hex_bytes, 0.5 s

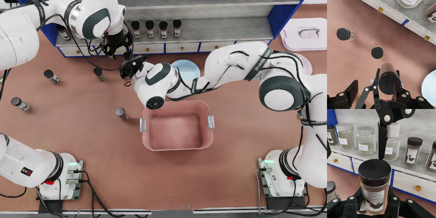R -172 862 564, -40 45 80, 89 0 45, 43. L -196 783 556, 0 100 1, 85 0 53, 64. Camera 1045, -1 94 35, 100 1 0

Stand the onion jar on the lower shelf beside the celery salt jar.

7F2B207D376B7FE849F5A95860F8AB7FD80B68F322
